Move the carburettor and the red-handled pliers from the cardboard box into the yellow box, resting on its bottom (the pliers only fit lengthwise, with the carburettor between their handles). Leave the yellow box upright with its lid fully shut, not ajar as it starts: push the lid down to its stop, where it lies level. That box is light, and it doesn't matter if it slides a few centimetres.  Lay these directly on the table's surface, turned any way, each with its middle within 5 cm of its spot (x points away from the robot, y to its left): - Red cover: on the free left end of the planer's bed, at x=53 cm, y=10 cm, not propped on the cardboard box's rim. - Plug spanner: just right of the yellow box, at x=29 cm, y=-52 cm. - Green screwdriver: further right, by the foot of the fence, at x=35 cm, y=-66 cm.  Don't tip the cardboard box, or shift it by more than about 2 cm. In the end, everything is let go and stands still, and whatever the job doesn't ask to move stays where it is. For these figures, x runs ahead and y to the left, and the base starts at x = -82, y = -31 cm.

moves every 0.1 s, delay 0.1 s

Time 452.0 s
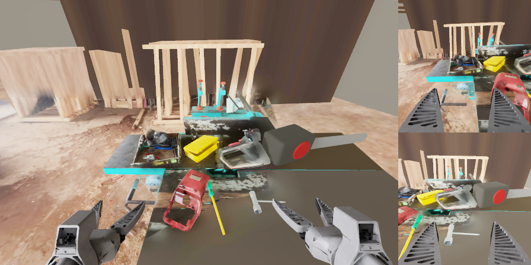C533 R575615326500537593600500500119e554563165 L442614326498536593600504500119e442562163 E500533

B516516492
B516516492
B516516492
B516516491
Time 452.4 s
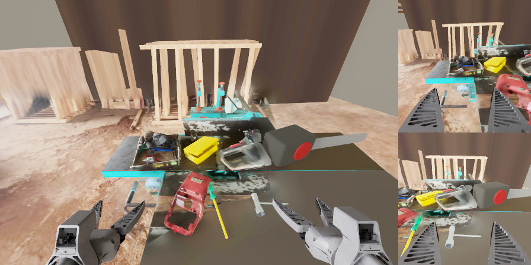C532 R571607328500537593600500500119e551556167 L438607327497536593600504501119e440554164 E500533

B515516491
B515516491
B515516492
B515516492
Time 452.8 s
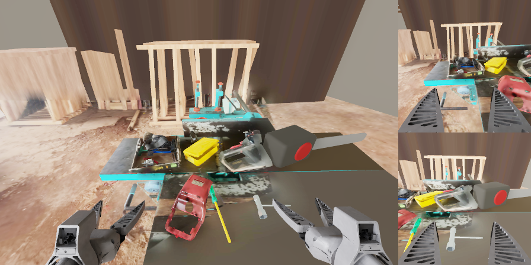C532 R572613327501537593600500499119e549561167 L439612329499536593600504500119e438560166 E500533

B516517492
B516517492
B516517492
B516516492
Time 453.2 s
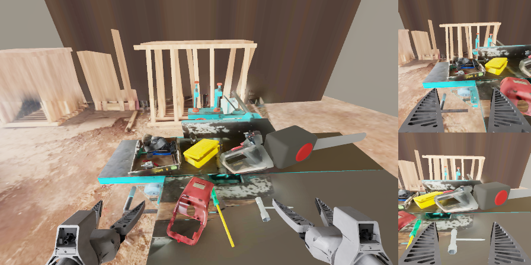C532 R573612330499537593600500501119e553560169 L439612329497536593600504501119e442559166 E500533

B515516492
B515516492
B515516492
B515516492
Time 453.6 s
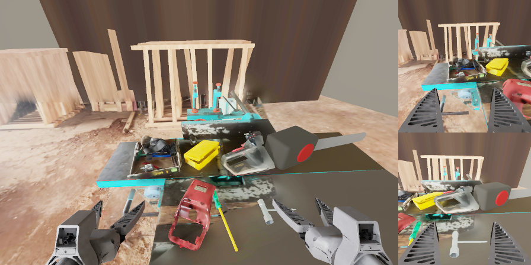C531 R570612329500537593600500499119e549561168 L437612329498536593600504500119e438559166 E500533

B516516492
B516516492
B516516492
B515516492
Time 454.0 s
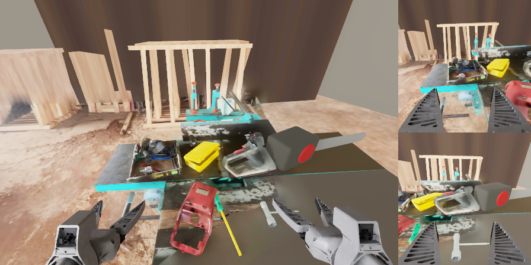C532 R572609327500537593600500500119e551558166 L439609326498536593600504501119e440556163 E500533

B515516492
B515516492
B515516492
B515517492
